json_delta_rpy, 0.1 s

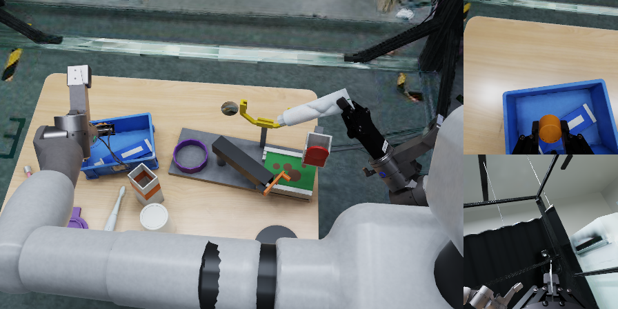R 432 54 336, 49 68 54, 87 -31 -39, 1. L 455 592 126, 59 6 -81, 15 -99 3, 28. Camera -147 225 1115, 49 4 -87, 8 -100 0

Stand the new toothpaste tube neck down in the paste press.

{"right": {"position": {"x": -1.9, "y": 0.8, "z": 1.2}, "rotation": {"roll": -1.5, "pitch": -2.2, "yaw": -0.2}, "grip": 0.00}, "left": {"position": {"x": 2.5, "y": 5.4, "z": -12.5}, "rotation": {"roll": 0.8, "pitch": 1.7, "yaw": 0.1}, "grip": 0.00}}
